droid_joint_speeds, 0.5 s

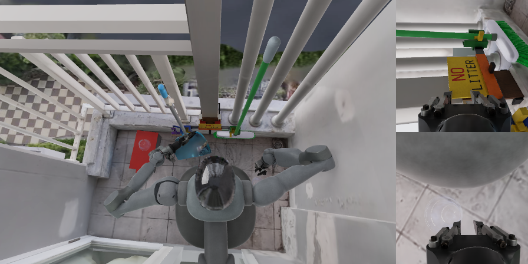R joints 22 30 -117 104 6 -8 -34, 155 -307 110, -29 13 -95, 86 47 -19, 24. L joints 94 -30 -23 -113 56 -19 -20, 379 140 393, 63 -76 -12, -7 10 -99, 34. Camera -11 6 1834, 26 7 -96, 4 -100 -7

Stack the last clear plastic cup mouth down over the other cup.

[0.00, 0.00, -0.02, -0.02, -0.03, 0.03, -0.01, 0.77, 0.00, 0.00, 0.00, 0.00, 0.00, 0.00, 0.00, 0.65]
